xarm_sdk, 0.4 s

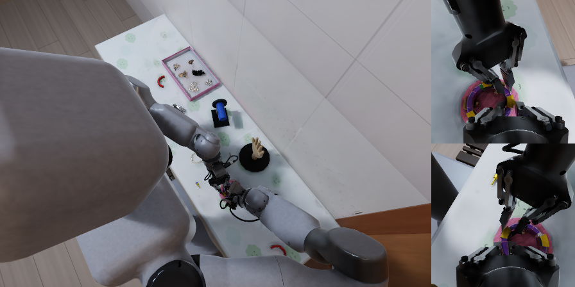R 248 -58 32, -16 34 -93, 90 43 0, 9. L 246 -37 35, -7 -50 -86, -99 14 0, 15. Camera 107 -174 1105, 21 31 -93, 83 -56 0
right.set_servo_cartesian([248.1, -57.5, 32.3, -180.0, -22.2, 115.4])
right.set_gripper_position(87)
left.set_servo_cartesian([246.0, -37.0, 35.4, -179.7, -30.4, -98.0])
left.set_gripper_position(146)

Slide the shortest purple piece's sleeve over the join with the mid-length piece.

right.set_servo_cartesian([248.6, -61.1, 30.5, -179.8, -21.6, 115.1])
right.set_gripper_position(0)
left.set_servo_cartesian([247.8, -27.9, 31.5, -179.8, -30.1, -97.6])
left.set_gripper_position(0)
